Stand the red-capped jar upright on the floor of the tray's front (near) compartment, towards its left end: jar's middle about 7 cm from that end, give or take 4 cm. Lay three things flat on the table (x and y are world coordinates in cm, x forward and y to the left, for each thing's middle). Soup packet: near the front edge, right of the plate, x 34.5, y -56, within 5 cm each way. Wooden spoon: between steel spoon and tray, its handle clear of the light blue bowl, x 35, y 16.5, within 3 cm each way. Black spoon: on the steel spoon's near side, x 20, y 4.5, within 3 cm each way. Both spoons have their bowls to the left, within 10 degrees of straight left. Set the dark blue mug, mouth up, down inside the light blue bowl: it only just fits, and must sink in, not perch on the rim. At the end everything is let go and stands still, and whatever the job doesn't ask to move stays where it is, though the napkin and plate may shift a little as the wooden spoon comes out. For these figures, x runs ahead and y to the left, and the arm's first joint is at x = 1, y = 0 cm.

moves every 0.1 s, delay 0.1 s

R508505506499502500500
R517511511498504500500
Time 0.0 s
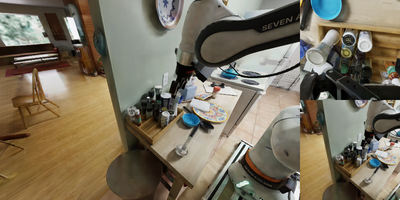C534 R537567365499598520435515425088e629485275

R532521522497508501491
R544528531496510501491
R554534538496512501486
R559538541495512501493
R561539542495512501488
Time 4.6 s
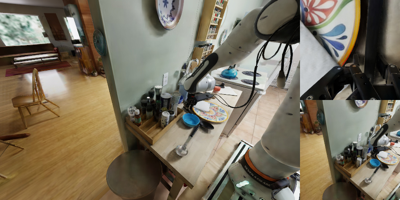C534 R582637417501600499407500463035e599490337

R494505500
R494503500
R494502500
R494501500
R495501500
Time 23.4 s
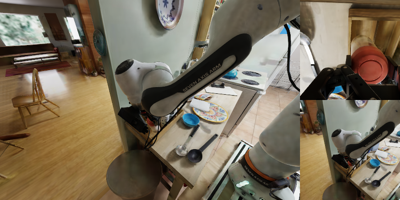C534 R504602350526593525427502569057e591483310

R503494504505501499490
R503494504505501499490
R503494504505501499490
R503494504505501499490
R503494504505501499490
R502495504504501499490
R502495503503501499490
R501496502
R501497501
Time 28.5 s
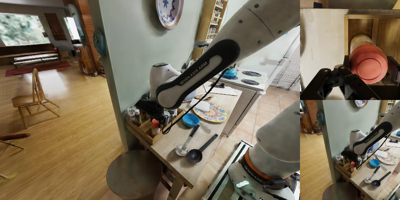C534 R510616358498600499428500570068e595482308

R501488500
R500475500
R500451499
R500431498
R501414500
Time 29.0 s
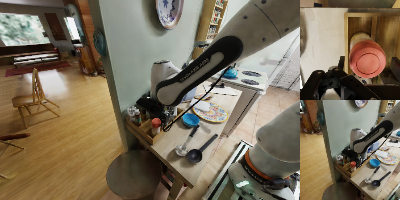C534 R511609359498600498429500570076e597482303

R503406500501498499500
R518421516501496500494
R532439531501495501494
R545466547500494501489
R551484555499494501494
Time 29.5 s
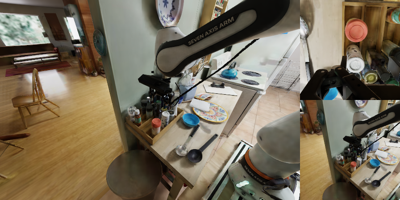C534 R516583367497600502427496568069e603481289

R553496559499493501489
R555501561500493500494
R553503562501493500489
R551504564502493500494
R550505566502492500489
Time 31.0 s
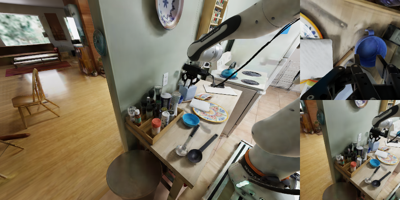C534 R574596435487599508415484550032e607483322

R513552531498498498500
R506533522498498498500
R502517515499498498500
R500506510499498498500
R500502507499499497500
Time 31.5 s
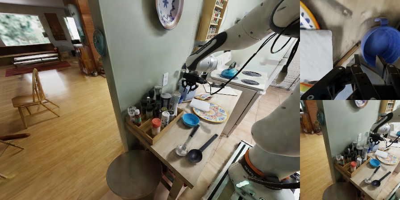C534 R578609441486599507415485550032e607487334

R500501506499499497500
R500502504498499497500
R500503504
R500504503
R500504503
R500504503498500498500
R500504503498500498500
R500504503498500498500
R500504503498500498500
R500504503498500498500
R500504502
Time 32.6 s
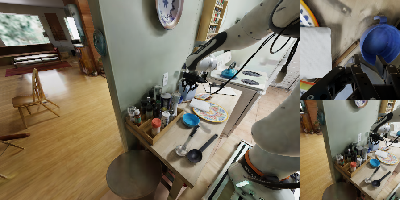C534 R578608442487599508414485549032e607487334

R499503501
R499502500
hold
hold
hold
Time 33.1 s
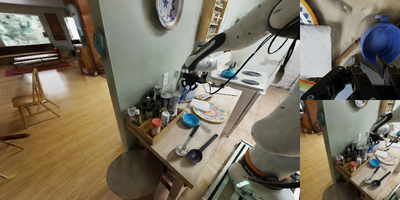C534 R578609443488599507414486548032e607488336

hold
hold
hold
hold
hold
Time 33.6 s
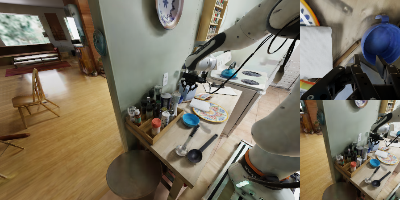C534 R578609443489599506414487549032e607488336

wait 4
R499510502
R497519503
R495535505
R493546508
R493548508
R494545508
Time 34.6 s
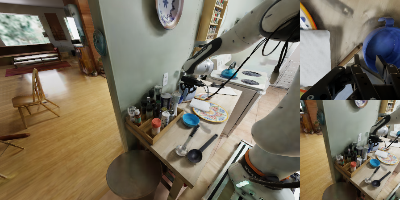C534 R577618443489599505414488549032e606491341

R496535508
R497526508
R499515507
R500507506
R500501505
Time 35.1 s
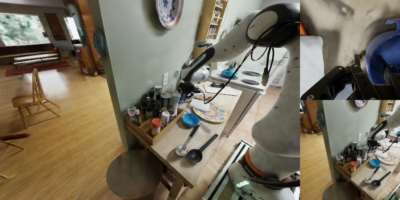C534 R575630444488599504414488549032e605496348

R501499505
R501499504
R501500503
R501500503
R501500503
R502500503
R502500503
R502500503
R502500503
R502500503
R502500502
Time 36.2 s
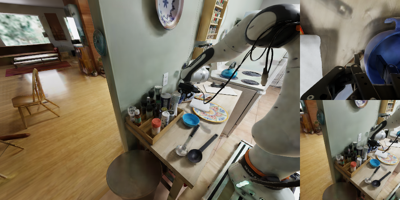C534 R575630444488599505414487549032e605496349

R502501501
hold
R501501498
R501501498
R501501498
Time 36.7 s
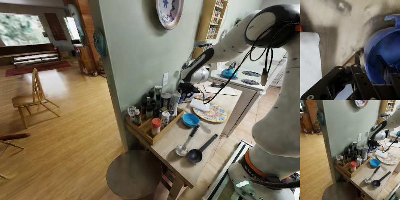C534 R575630445488599506414487549032e605496349

R501501498
R501501498500500500468
R501501498500500500468
R501500498500500500470
R501500498500500500481
R501500498500500500490
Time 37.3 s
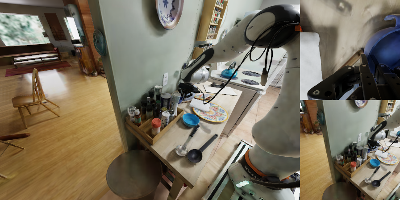C534 R575630445488599506414487549008e605496349

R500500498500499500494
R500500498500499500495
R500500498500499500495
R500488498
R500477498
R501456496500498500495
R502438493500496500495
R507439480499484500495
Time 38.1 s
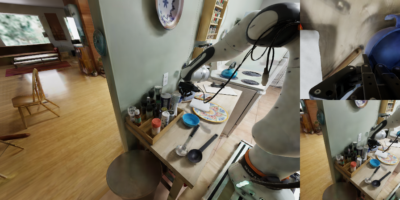C534 R575624446488599507414486549001e605494345

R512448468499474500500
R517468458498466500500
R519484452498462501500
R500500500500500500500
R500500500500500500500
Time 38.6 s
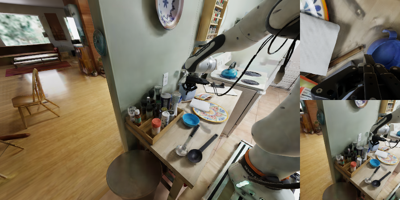C534 R579612439489599504403489521000e607488336

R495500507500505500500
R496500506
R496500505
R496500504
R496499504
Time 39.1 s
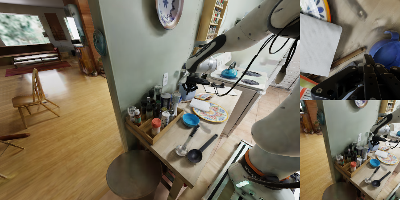C534 R579612439490599504403489524000e607488335

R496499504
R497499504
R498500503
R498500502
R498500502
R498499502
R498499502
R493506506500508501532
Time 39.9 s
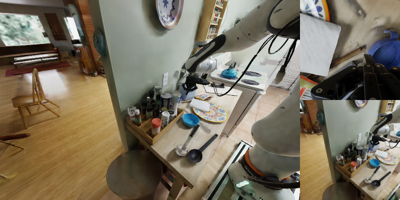C534 R579612439490599504403489524000e607488336

R489513511500516502532
R483523515499525503529
R480531519499531503520
R483535517499525502511
R488536515499517502500
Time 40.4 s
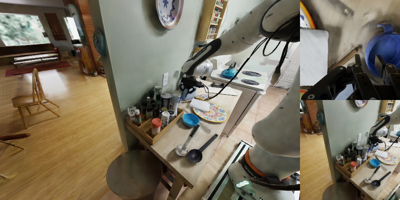C534 R574619443489599507414487549032e605491341

R494530511499509501500
R498524509499504500500
R499516507
R499511506
R499507505
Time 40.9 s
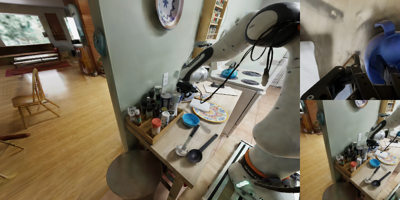C534 R572629445489599507418487555032e604496347

R500506505
R500504504
R501502504
R501501503
R501500503
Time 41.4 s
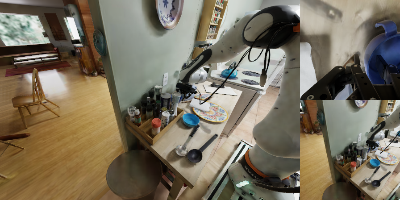C534 R571631445489599507418487555032e603497349

R501499503
R501499503
R501500503
R501500502
R501500502
R501500502
R501500502
R501500502
R501500502
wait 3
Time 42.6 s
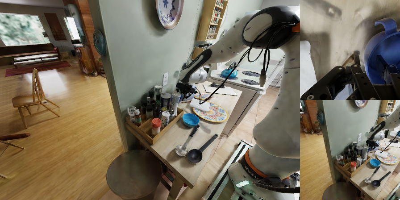C534 R572631446489599507418487556032e603497349

hold
hold
R500500499500500500468
R500500499500500500468
R500500499500500500471
R500500499500500500481
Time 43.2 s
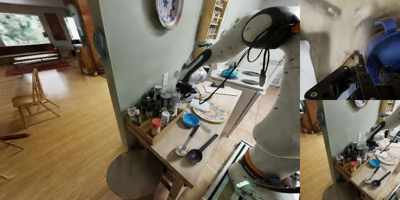C534 R572631446489599507418487556015e603497349

R500500499500500500490
R500500499500500500494
R500499499500500500494
R500499499500500500494
R500488499
R500476499
R501456497500498500494
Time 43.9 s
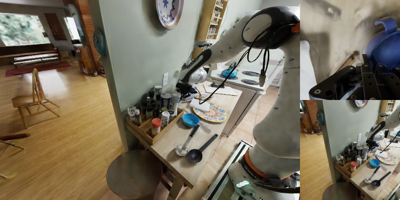C534 R571630446489599507418487556006e603496348

R503437492500496500494
R509439478500485500494
R515449464500474500494
R520469452499466501494
R522485444499462501494
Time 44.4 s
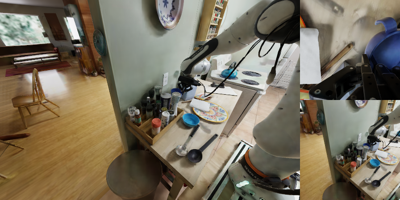C534 R573614444489599506411488543006e604491340

R520493442499460502494
R518495442499459502494
R517494442499459503494
R517493443500459503494
R518492443500459503494
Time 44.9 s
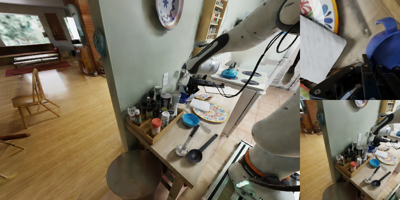C534 R580613428489599499401489497006e607485330

R518492443500459503494
R514492443500459503494
R511493444501459503494
R503494445501459503494
R496495445501459503494
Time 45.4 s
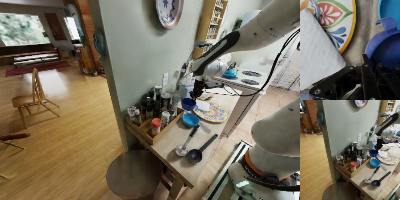C534 R585613412491599492414488450006e608482319

R487499446501459503495
R480502447501459503495
R484513459501470502494
R490522471501480502494
R497524484502489502494
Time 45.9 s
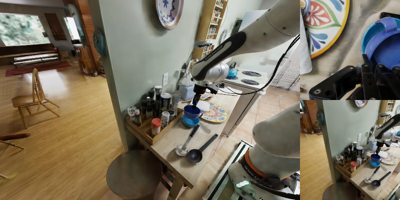C534 R580616396494599487445486418006e607481312

R500523492502493502495
R500521497502496502495
R499519498502497502494
R498516499502497502495
R498514498501497502495
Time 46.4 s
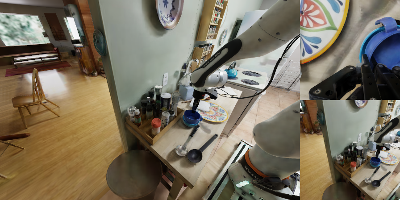C534 R581624393495599487449487415006e606481315

R497510498501497502494
R497508498501497502495
R497505499502498502494
R497503499502498502495
R497502499502498502495
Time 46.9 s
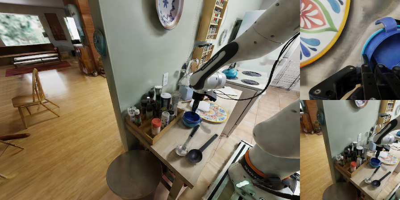C534 R581627393495599487449486415006e606482318

R498502499502498502495
R498502498502498502495
R498502498501498502495
R498502498
R498502498
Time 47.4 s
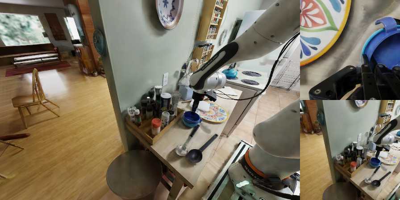C534 R581627394495599487450487414006e606482318

R498502498
R498502498
R498502498
R499502497
R500502497
R500502497
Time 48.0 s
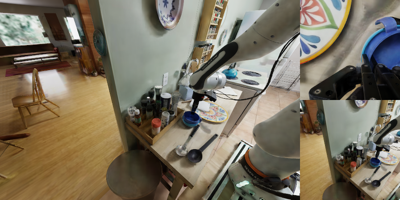C534 R580627394494599488452486414006e606482318

R500502497
R500502497500500500517
R500502497500501500517
R500501497500501500516
R501500499500501500507
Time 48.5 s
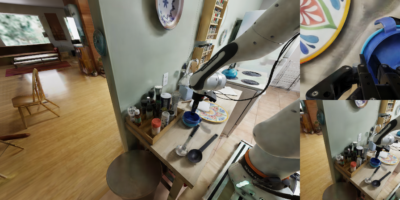C534 R580628393493599488452486413023e606482317

R503485502
R504472504
R510455510500505503500
R517440515500509505500
R529447522500518510500
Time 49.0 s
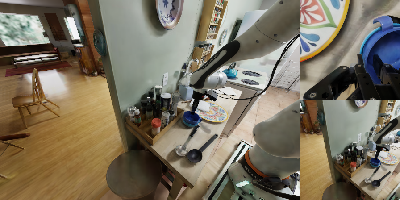C534 R580623394492599489450486414022e607481315

R538460525499525515500
R543475526498530518507
R544484526498532520507
R540488527498532520508
R537489528498532521500
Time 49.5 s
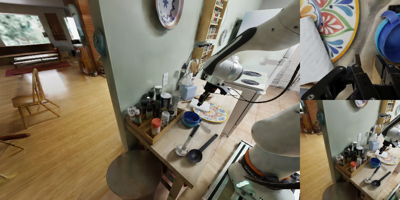C534 R593613403471596497427476436030e611480309

R534490529498532521505
R534491530498532522500
R534491531498531522505
R534491531498531522500
R534490532499531522500
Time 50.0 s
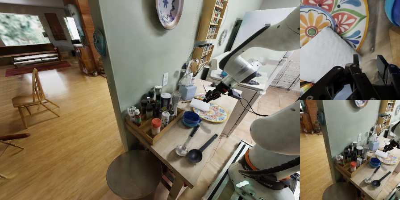C534 R607611412450585515415455471036e615481313

R534490532499531522500
R535490533500531522505
R536490533500531522505
R538490534500532522506
R539490535500532522500
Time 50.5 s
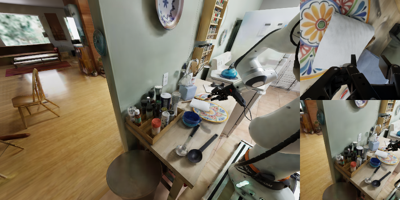C534 R619610421441571539425434507042e619482319

R542489537500532523505
R544489539500532523500
R552491544500529521505
R558494549500526520500
R554498546500517515500
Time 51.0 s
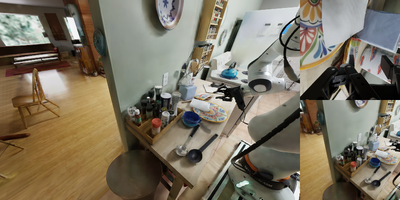C534 R635608432448557564451419532048e622484326

R548502542500509510500
R532502531500504507500
R518499523500501505500
R508496516500500504500
R504492512501500504500
